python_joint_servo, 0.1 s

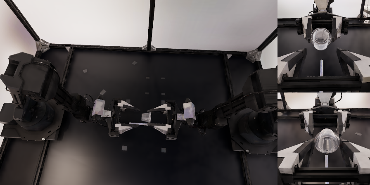R joints 0 26 55 0 -80 0, 4 -17 112, 0 100 0, 100 0 0, 45. L joints 0 27 58 0 -84 0, 2 36 105, 0 -100 -2, -100 0 0, 56. Camera -202 17 782, 42 2 -91, 6 -100 0
right.servo_j([-0.004, 0.447, 0.953, 0.007, -1.390, -0.008])
right.gripper.move(0.045)
left.servo_j([-0.008, 0.469, 1.013, -0.002, -1.462, 0.003])
left.gripper.move(0.056)

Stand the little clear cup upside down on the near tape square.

right.servo_j([-0.007, 0.450, 0.952, 0.001, -1.391, -0.007])
right.gripper.move(0.041)
left.servo_j([-0.008, 0.464, 1.011, -0.001, -1.469, 0.008])
